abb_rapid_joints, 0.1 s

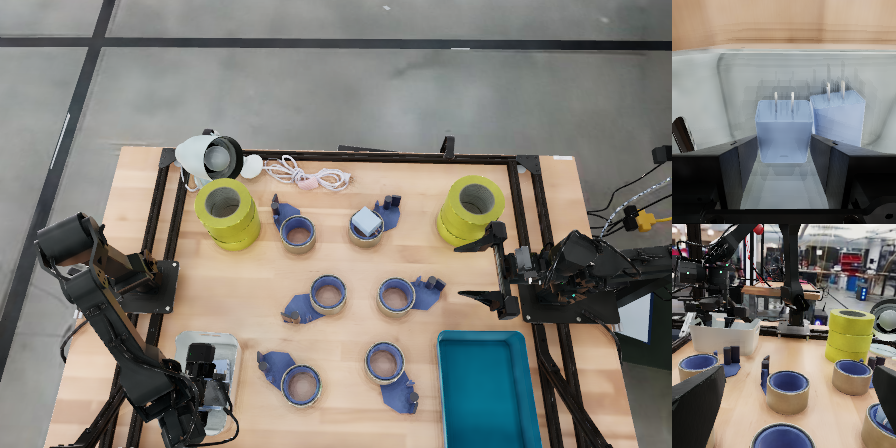R joints 8 3 1 2 4 -3, -17 -216 211, -5 100 0, 100 5 6, 80. L joints -57 98 55 -41 -8 -56, -243 283 48, -1 -17 -99, 100 -4 0, 45. Camera -305 20 1040, 42 1 -91, 2 -100 0
T_ROB_R: MoveAbsJ [8.0,3.3,1.3,1.6,3.9,-3.1], vmax, fine, tool0;
T_ROB_R: g_MoveTo 79.8;
T_ROB_L: MoveAbsJ [-57.5,97.5,54.7,-41.0,-8.5,-56.1], vmax, fine, tool0;
T_ROB_L: g_MoveTo 44.7;

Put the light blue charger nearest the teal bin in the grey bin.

T_ROB_L: g_MoveTo 57.7;
